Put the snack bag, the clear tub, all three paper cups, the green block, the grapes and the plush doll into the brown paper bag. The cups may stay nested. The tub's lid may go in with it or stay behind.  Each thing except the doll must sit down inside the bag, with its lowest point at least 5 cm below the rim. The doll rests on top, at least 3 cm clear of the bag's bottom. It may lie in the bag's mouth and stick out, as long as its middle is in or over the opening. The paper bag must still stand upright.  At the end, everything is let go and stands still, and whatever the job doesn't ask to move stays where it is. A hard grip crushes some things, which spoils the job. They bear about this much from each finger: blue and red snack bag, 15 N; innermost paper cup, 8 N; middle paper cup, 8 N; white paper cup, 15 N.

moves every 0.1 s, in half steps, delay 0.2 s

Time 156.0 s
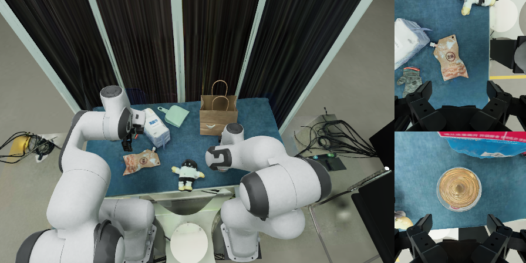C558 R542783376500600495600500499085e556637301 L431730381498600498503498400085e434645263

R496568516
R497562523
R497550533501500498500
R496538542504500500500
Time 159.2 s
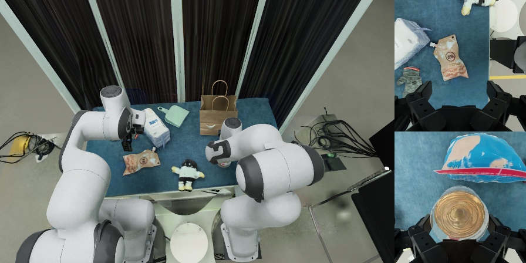C558 R543781387502600498600498497082e556637308 L431730381498600498503498400085e434645263

R484352519501496503490
R481346542502496505490
R480346559502496505490
R480352565500494504490
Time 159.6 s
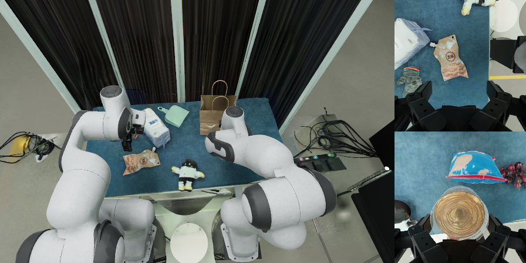C558 R542763390502600500600498497082e557638291 L431730381498600498503498400085e434645263

R481356568498494504490
R482360570497494503490
R483362573495494502490
R484366578496492500490
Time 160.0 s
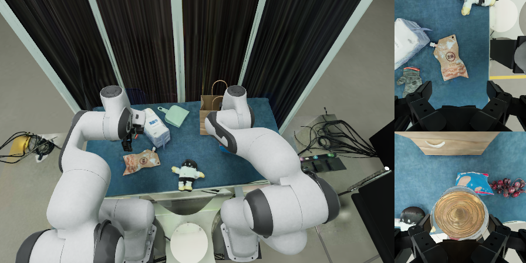C558 R541742401501600502600499496082e558638289 L431730381498600498503498400085e434645263

R485366580496492500490
R485366580496492500490
R485376574496492500490
R486384566494492500490
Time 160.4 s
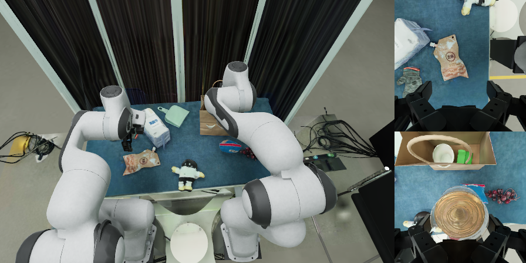C558 R539724413500600502600500496082e558637295 L431730381498600498503498400085e434645263

R487408549494492500490
R486426533494492500490
R488450514496492500490
R491466501496492500490
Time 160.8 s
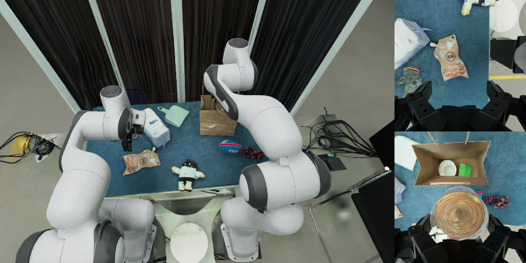C558 R538710423500600502600500496082e557637303 L431730381498600498503498400085e434645263

R491474490497492501490
R493476484498492499490
R492476482498492499490
R492476482498492499490
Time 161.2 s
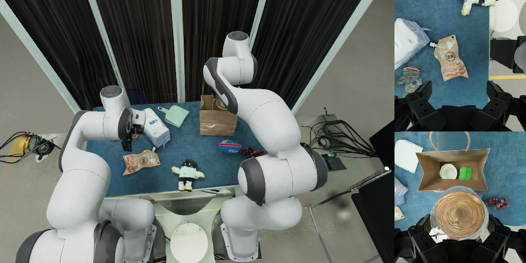C558 R538708427500600501600500496082e557637307 L431730381498600498503498400085e434645263

R492478484500494500490
R491482485
R493490486
R494496489
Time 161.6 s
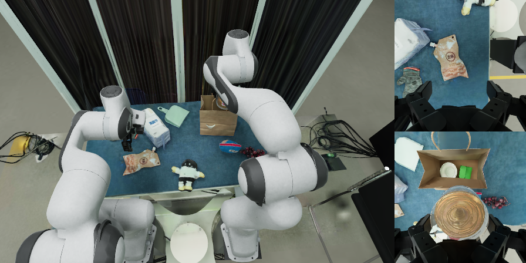C558 R538706426501600500600499498082e557637307 L431730381498600498503498400085e434645263

R496502494
R500506496
R501508498
R501506498
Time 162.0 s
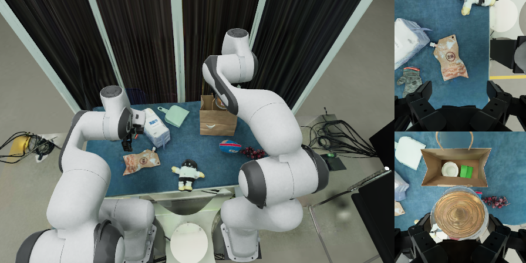C558 R537704425501600501600499499082e557637306 L431730381498600498503498400085e434645263

hold
hold
hold
hold
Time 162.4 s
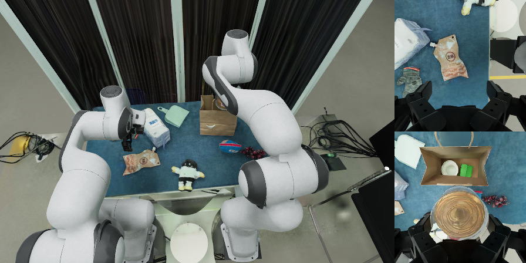C558 R537704424501600500600499499082e557637306 L431730381498600498503498400085e434645263

hold
hold
hold
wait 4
R497500518
